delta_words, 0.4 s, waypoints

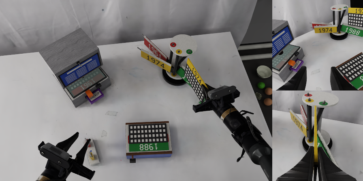R 227 731 401, -33 34 88, 94 0 35, 4. L -172 654 191, 39 34 85, 88 14 -46, 33. Camera 944, -2 88 47, 100 2 0

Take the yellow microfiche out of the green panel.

R left 59 down 6 near 36 tipaway 5 ccw 17 tipright 10 close 4 L right 13 down 36 near 3 tipaway 2 cw 15 tipleft 34 open 1
